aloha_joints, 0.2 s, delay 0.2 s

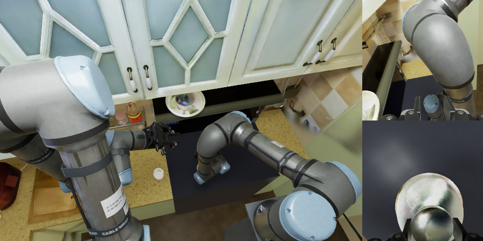R joints -68 -205 -69 5 90 -30, 469 -259 110, 0 0 -100, 79 -62 0, 54. L joints -87 -127 -143 12 32 94, 395 -40 781, 14 -85 -51, -97 0 -26, 32. Camera -2 26 1561, 52 -11 -85, -20 -98 0
[-1.523, -2.222, -2.502, 0.208, 0.553, 1.642, 0.37, -1.190, -3.585, -1.213, 0.089, 1.576, -0.527, 0.62]

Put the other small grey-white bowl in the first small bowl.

[-1.523, -2.222, -2.502, 0.208, 0.553, 1.642, 0.36, -1.272, -3.363, -1.452, 0.259, 1.830, -0.254, 0.16]
